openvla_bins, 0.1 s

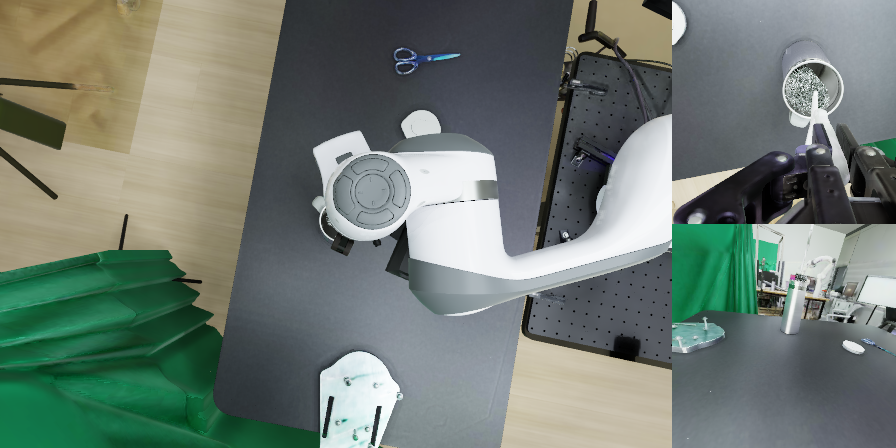R 32 -16 823, 1 4 100, -42 91 -3, 12. Camera 1257, 0 -5 -100

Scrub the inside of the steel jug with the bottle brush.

128 128 139 128 128 128 0
